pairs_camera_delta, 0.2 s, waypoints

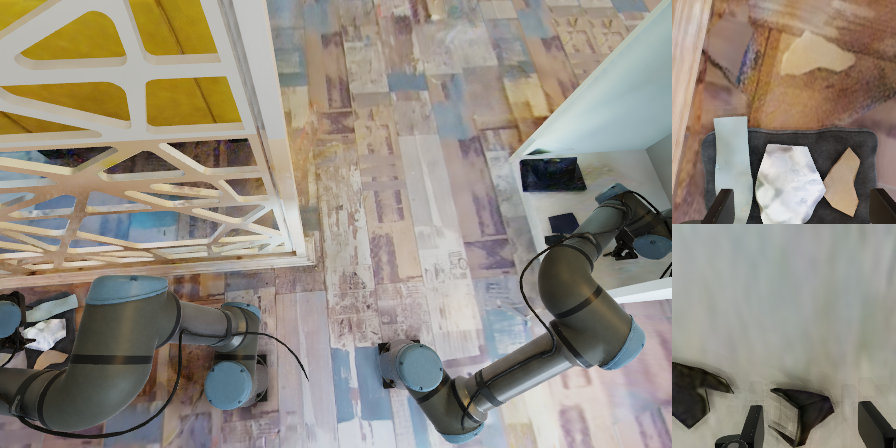R 935 76 1207, -4 35 94, 7 94 -34, 62. L -844 280 959, -3 34 94, 35 88 -31, 87. Camera 1210, 4 -34 -94

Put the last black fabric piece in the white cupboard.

R: position x=+0 y=+0 z=+0 rotation rx=+0.1 ry=-0.1 rz=+0.0 | L: position x=+0 y=+0 z=+0 grip=+1
